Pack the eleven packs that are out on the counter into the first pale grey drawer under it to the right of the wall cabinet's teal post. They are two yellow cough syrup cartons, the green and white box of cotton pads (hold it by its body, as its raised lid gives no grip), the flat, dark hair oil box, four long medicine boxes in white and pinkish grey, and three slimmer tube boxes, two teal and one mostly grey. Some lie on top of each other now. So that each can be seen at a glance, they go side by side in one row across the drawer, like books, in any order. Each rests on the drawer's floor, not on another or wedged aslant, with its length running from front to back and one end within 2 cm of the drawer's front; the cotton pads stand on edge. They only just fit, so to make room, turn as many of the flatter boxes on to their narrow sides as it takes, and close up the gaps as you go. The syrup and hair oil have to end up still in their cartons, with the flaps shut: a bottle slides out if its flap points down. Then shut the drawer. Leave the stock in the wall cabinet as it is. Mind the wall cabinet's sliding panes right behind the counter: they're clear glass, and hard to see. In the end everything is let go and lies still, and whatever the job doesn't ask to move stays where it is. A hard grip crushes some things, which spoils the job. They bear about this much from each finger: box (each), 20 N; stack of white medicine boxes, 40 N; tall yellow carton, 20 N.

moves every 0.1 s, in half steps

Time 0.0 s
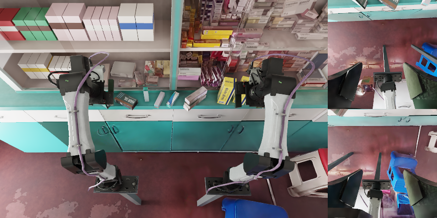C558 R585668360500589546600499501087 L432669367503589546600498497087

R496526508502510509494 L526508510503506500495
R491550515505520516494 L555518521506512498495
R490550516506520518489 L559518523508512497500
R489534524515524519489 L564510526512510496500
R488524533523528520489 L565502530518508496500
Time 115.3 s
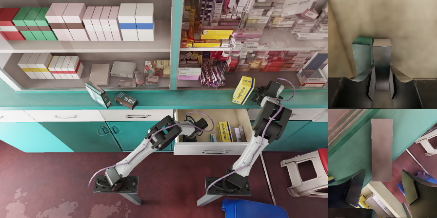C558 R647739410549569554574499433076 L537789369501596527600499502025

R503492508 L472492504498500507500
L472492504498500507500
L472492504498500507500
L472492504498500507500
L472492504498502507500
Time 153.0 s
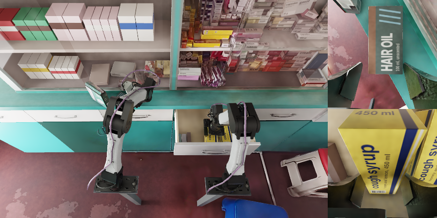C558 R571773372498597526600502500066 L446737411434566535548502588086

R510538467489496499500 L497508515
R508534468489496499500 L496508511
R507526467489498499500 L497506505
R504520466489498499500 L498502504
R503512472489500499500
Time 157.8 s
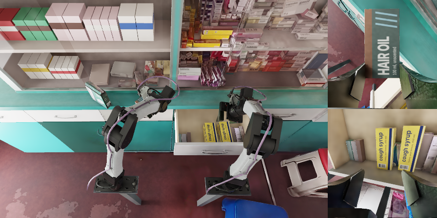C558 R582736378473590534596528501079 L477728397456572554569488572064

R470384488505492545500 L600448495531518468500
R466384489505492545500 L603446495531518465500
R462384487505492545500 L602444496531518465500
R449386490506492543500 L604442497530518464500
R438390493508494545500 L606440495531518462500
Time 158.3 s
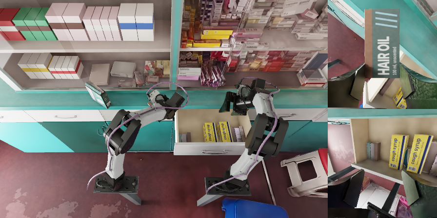C558 R581717382455580539588547506079 L495728392473571565577475559064

R431396493506494546500 L606438495530518461500
R423408497505496542500 L607438494530518461500
R419422500503496539500 L610434494529518459500
R416436500500496536500 L609434496529518459500
R420450502501496530500 L609436493529518459500
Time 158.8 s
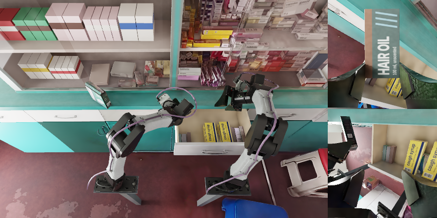C558 R573709385443571541580559509079 L511727389488568572580463548064

R430462502500496526500 L611438492529520459500
R442470505499496521500 L609440493527520460500
R450480504499494518500 L611444492525522460500
R457486503498494517500 L611448492524522463500
R461490505498494514500 L605456491521522465500
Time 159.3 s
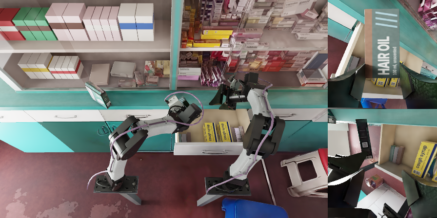C558 R565707386437568538576564510079 L529722385509560579577446533064

R468492505498494514500 L583466496517518474500
R472492504497494512500 L576468496516516475500
R475490504498496514500 L568464499517514476500
R476488501498496514500 L568458499516514475500
R474488500498496514500 L569456497516514475500
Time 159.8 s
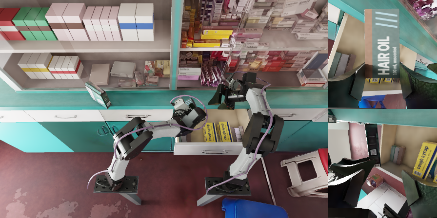C558 R564708386437568537575565510079 L537723383517557580577441526064

R474490500497494512500 L564454500514514476500
R474490500497494512500 L560454501515512478500
R474490500497496512500 L557452504515510478500
R476488496497496512500 L558448503515510478500
R476488496497496512500 L559446504516510475500
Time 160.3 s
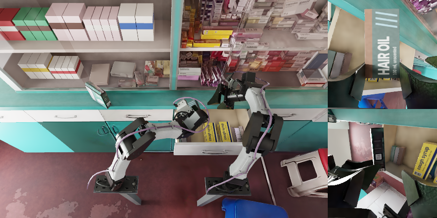C558 R563708387436568536575565510079 L542725381521556580577439522064

R476488496497496512500 L558444505516510475500
R476488496497496512500 L552442507514508476500
R479490496499496511500 L546442507513508477500
R486492496499498508500 L543442507513508477500
R492496496 L541446506514508479500
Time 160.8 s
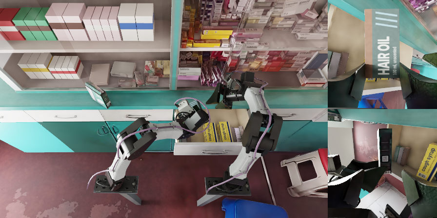C558 R561707387432565535572569511079 L543724381523555581576438520064

R498500497 L541446506514506479500
L538446506512506480500
L535450506511506481500
L528456506509504483500
L519464508507502487500
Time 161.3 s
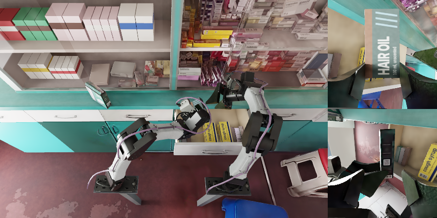C558 R560707387432564535571570511079 L547721382528550582573433516064

L512472506505500491500
L507480502503500495500
L503486500
L500492500
L497492500
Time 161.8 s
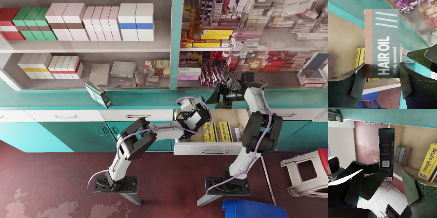C558 R560707387432564535571570511079 L549719382530548582571431515064

L497494500
L497494500
L497494500
L497494500
L497494500
L497494500
L497494500
L497494500
L497494500
L497496500
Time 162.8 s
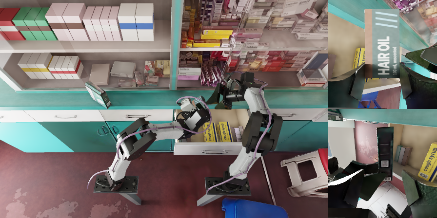C558 R560707386432564535571570511079 L549718382530548582570430514064

hold
L497504500
L497506500
L497506500
R495506504499498498500 L497506500
R491516505497496500500 L497506500
R486522508494494499500 L497504500
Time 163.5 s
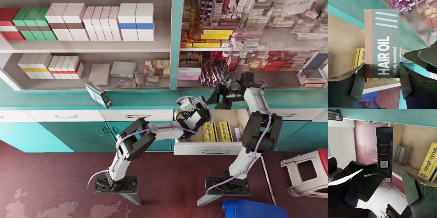C558 R560708386431564534571570511079 L549717382530547583570430514064

R483528511494494499500 L497506500
R478530515494492499500 L497504500
R480524516496492498500 L498504501
R485516517499494498500 L497504500
R488510520502496499500 L497504500
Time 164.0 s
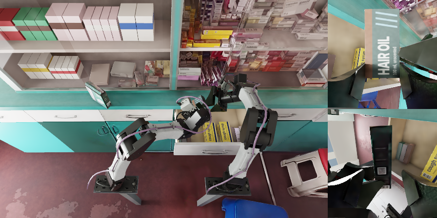C558 R556713386430566527570571509079 L549717382530547583570430514064

R490504523502496499500 L497504500
R489504524 L498504501
R487508523502494499500 L499504498
R488508520 L499504498
R488506520502494499500 L497504500
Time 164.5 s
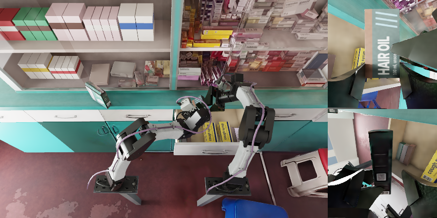C558 R553716388429566524570571510079 L549717382530548583570430514064

R492502519 L498504501
R496498518 L499504498
R498498514
R498496514
R500496513
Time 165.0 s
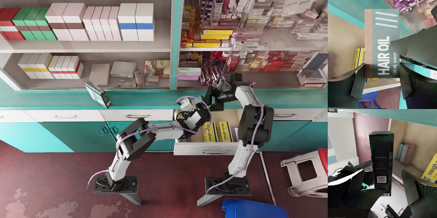C558 R553716388429566523569571511079 L549718382530548582570431515064

R500496513
R500498510
R498500504
hold
hold
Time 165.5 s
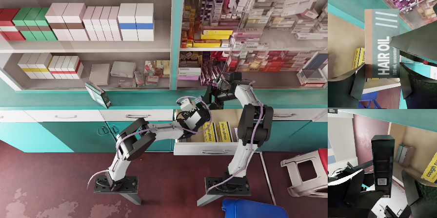C558 R553716390429566524570570513079 L549718382530548582570431515064

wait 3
R502500499497502500494
R502500499498502501494
R500500500498502501489
R500500500498502501489
R502500499498502501489
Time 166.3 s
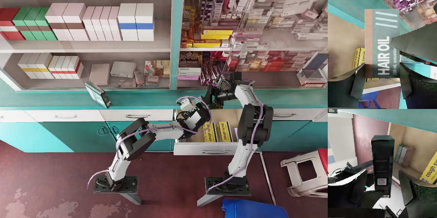C558 R553716390429566524570570513066 L548718382530548583571431515064

R502500499498502501489
R500500497498500501489
R500500497498500501489
R500500497498500501489
R500500500498500501489
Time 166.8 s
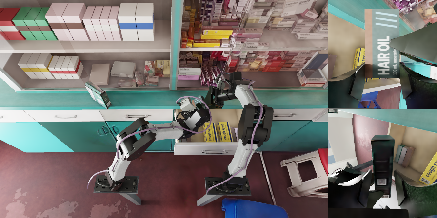C558 R553716390429566524570570513048 L548718382530548583571431515064

R500500500500500500489
R500500500500500500489
R500500500500500500489
R500498500500500500489
R500498500500500500494
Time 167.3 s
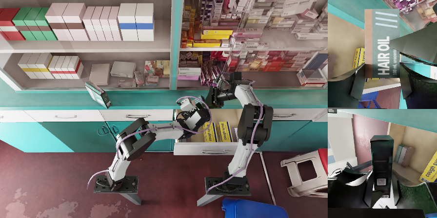C558 R553716390429566524570570513035 L548718382530548583571431515064

R500498500500500500494
R500498500500500500494
R500498500500500500504
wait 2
L500502500500500500524
L500502500500500500524
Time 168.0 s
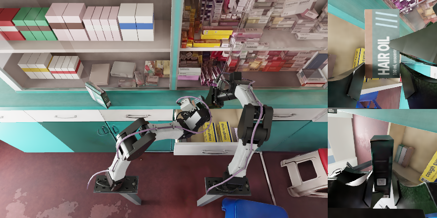C558 R553716390429566524570570513035 L548718382530548583571431515078

L500502500500500500517
hold
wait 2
L498494471
L497486441
L495486442
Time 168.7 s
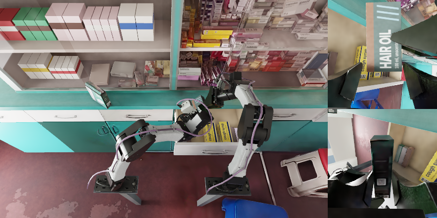C558 R553716390429566524570570513035 L549718377531548582572431513086

L490474436
L480474436
L473488453496494501500
R499528493501502489500 L457486452495492504500
R499554486501506476500 L442484452495490507500
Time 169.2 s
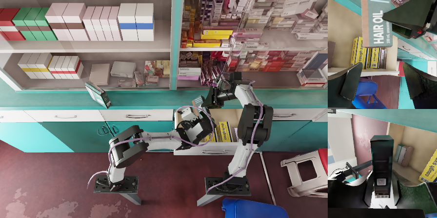C558 R553718390431568524572569512035 L548712366533546583570429512086

R496556482501506476500 L441490460493490508500
R495556484503506472500 L429486475495488509500
R498542497512506470500 L416490487493486511500
R502544499517508466500 L396498491491486515500
R500544497518508465500 L392496502491484517500
